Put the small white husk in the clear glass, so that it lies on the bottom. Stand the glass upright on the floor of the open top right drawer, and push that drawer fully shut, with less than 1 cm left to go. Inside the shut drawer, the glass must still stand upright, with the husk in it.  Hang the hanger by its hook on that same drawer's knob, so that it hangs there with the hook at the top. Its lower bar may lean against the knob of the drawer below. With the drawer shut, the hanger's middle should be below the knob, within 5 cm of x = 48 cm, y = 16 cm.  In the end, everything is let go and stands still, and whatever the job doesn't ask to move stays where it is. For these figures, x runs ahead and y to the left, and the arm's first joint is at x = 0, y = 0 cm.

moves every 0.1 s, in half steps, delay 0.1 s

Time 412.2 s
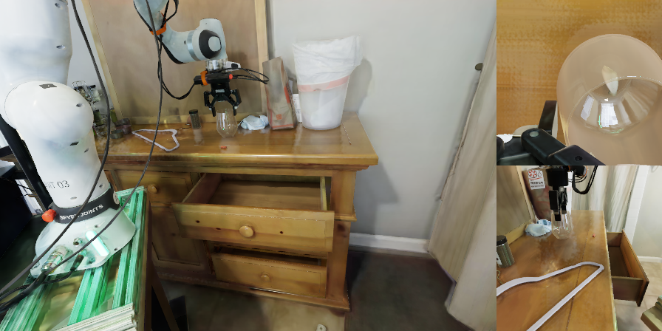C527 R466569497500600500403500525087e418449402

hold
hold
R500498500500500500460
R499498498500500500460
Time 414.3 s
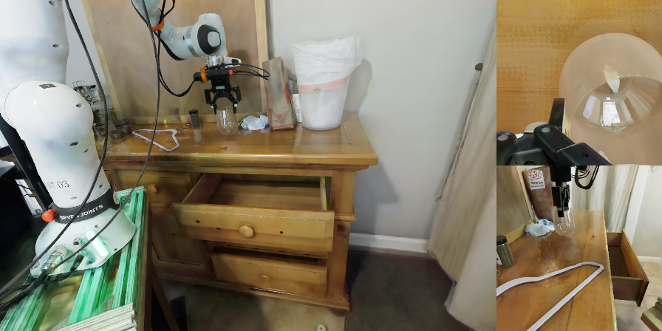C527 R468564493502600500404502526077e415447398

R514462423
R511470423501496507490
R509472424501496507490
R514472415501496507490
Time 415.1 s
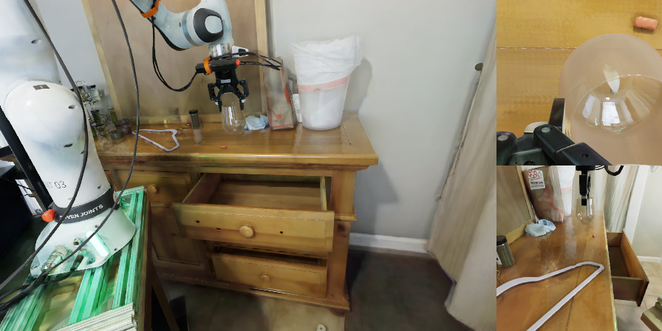C527 R476557470503600499404503526077e408441384

R513482434504496507490
R513484432504496507490
R513486429504496505490
R518488419504496505490
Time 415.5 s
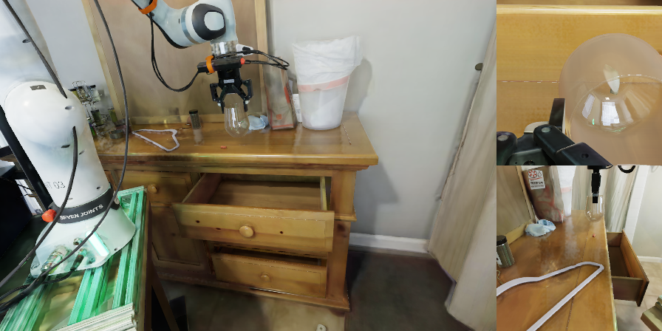C527 R480556458502600498404503526077e405440379

R514488436504496505490
R518486435504496505490
R520488434505496503490
R525488424505496503490
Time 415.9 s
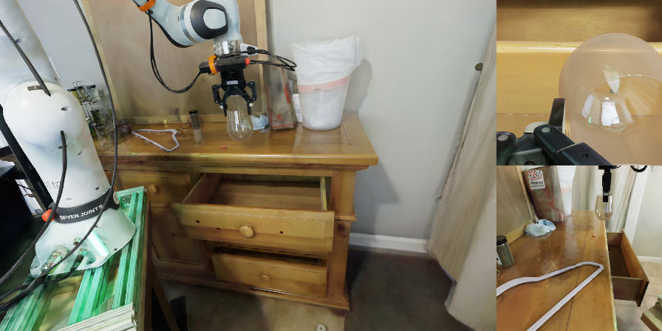C527 R483555446501600498404502526077e402439374

R519488439505496503490
R522492437505496503490
R523494434504496502490
R526498431504496502490
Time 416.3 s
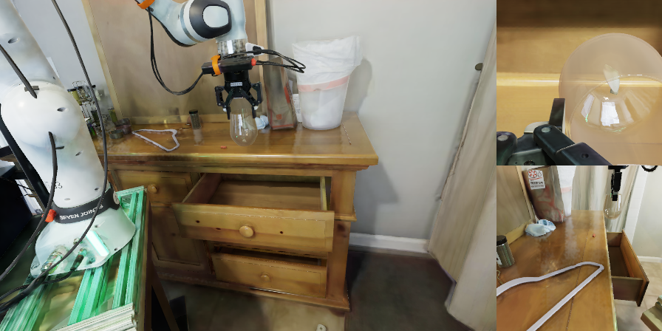C527 R487555435500600498404501527077e400438371

R525498440506496500490
R521510456504496499490
R516518473504496499490
R513524484504496499490
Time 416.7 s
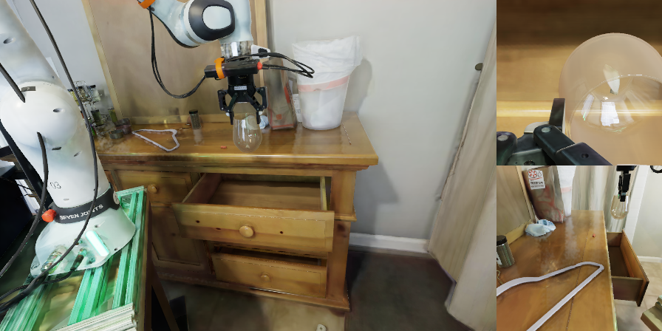C527 R489557426500600498404500527077e399438368

R514524491504494499490
R516522494
R519520495
R520518496
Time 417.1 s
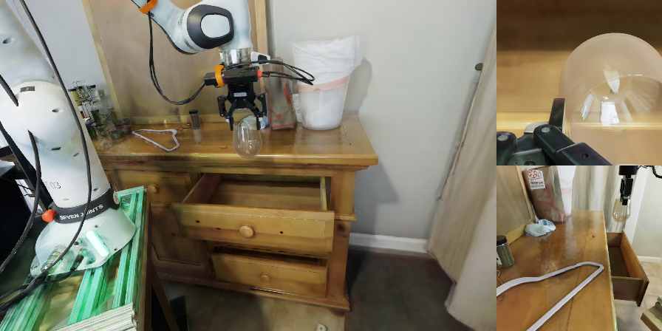C527 R489561423500600499404500527077e399438368

R521518498
R521518498
R521516498
R521512500
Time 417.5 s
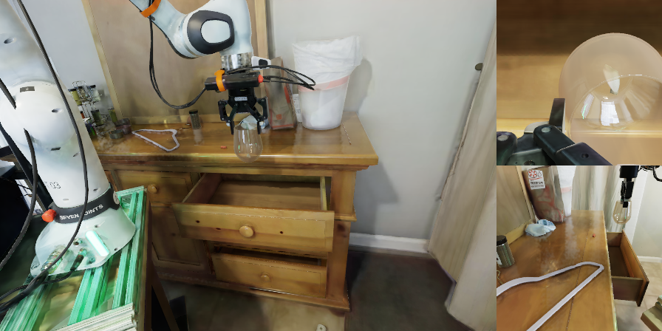C527 R489564422500600499404500526077e400438369

R520506502
R519502504
R519500504
R519500504
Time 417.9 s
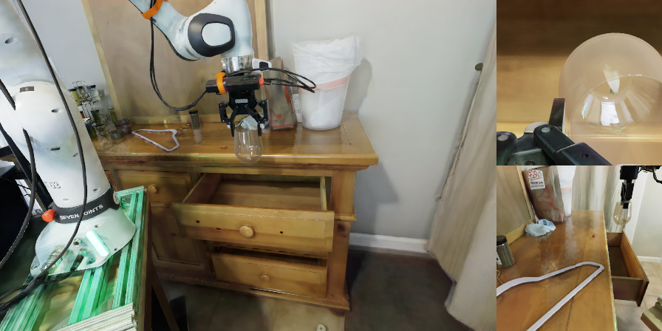C527 R489565421500600499404500526077e401438369

R519500504
R517500504
R512500508
R509498511
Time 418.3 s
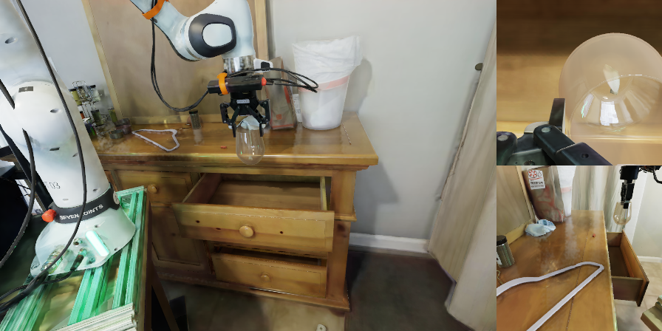C527 R490565421501600500403501525077e402438369

R505498509
R501498507
hold
hold
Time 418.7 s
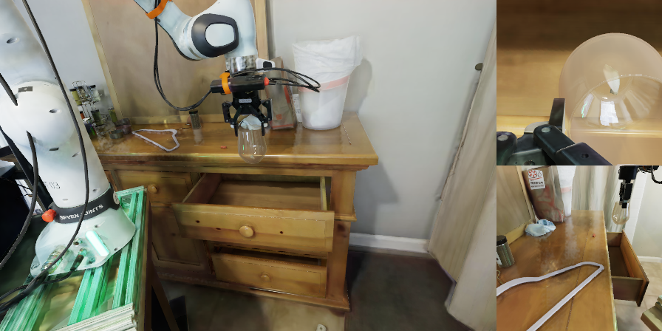C527 R492565422500600501403500525077e403438370

hold
R497498497
R497498497
R497500497
R496498498
R496498498
R496498498
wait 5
R500528500
R500558500
R500562500
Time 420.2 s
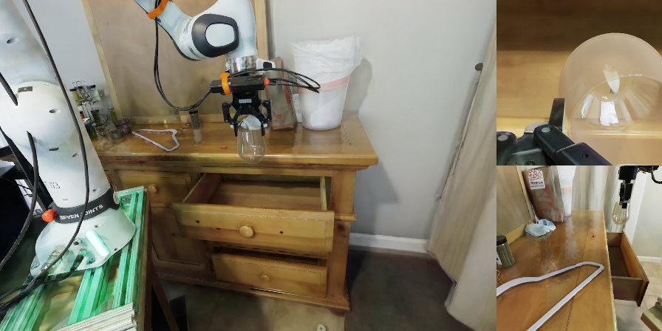C527 R491565422500600500403500525077e403439371

R501584502
R504598502
R504582502
R504590502
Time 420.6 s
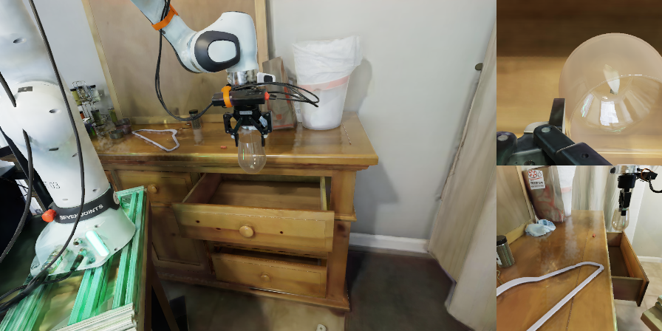C527 R491575422499600500403499525077e408440374

R504594502
R504578502
R503586500
R504594502
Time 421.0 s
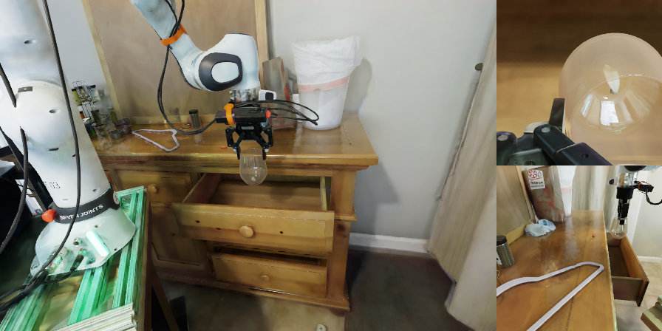C527 R491586422499600500403499525077e416442379

R504578502
R503588500
R503594500
R506578500
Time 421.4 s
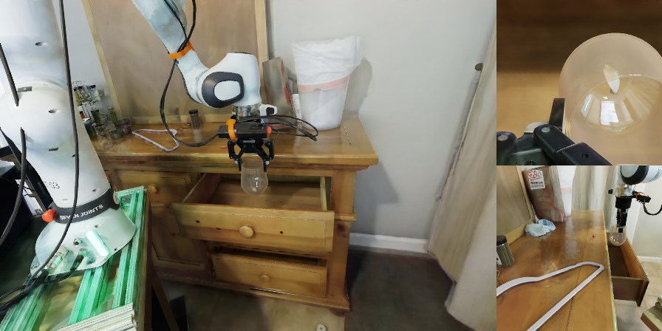C527 R491596422499600500403499525077e423445384

R506586500
R507594502
R510578505
R510584505
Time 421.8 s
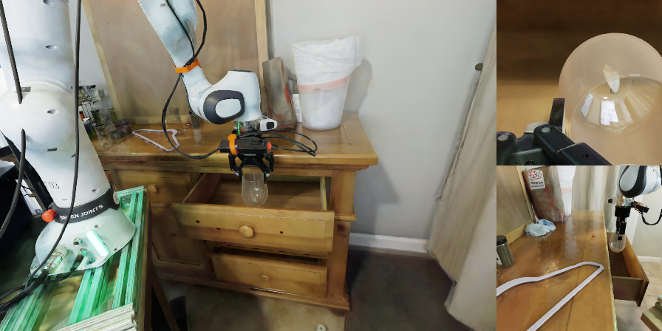C527 R490607422499600500403499526077e431450389

R511584504
R511568504
R508568504
R508562504
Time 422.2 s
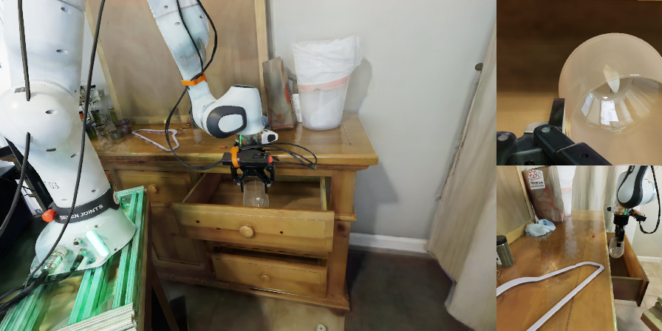C527 R490616422499600500403499526077e438456393

R508554504
R507550502
R507544502
R505540503
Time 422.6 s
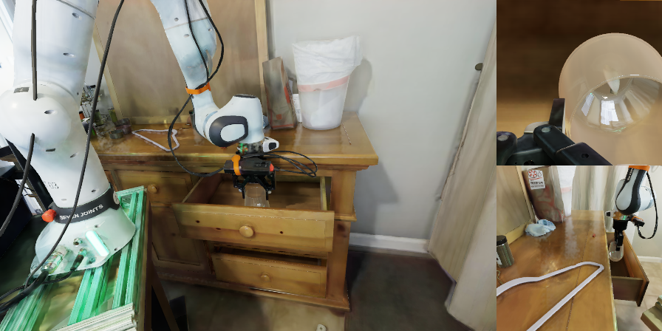C527 R491623422499600500403499526077e442460395

R505536503
R504534502
R504528502
R504528502
